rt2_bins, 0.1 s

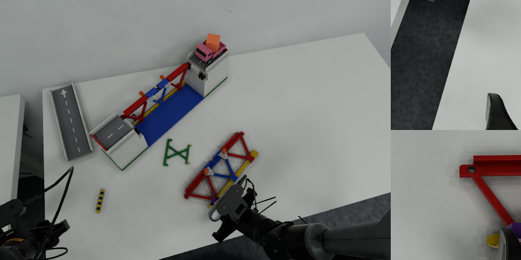R 198 -31 43, 58 40 -71, 57 -82 0, 13. L 224 362 127, 39 11 -91, 27 -96 0, 33. Camera 98 54 740, 41 -11 -90, -26 -97 0

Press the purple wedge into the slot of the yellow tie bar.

0 128 128 128 128 128 128 255 128 128 128 128 128 128 171
